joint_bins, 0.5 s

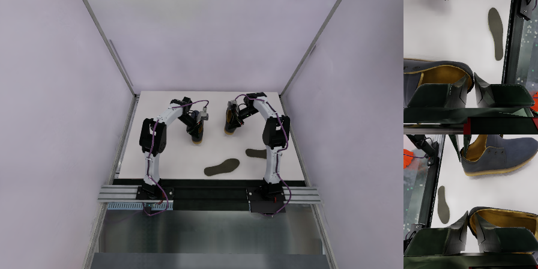R joints 9 131 114 -85 -61 -81, 377 -118 124, -24 85 -47, 94 7 -34, 15. L joints -21 120 97 -66 47 57, 324 74 101, -25 -69 -68, -92 -5 40, 13. Camera -156 48 946, 50 0 -87, 1 -100 0

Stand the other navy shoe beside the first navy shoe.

128 128 128 128 128 128 0 128 131 122 136 128 129 0
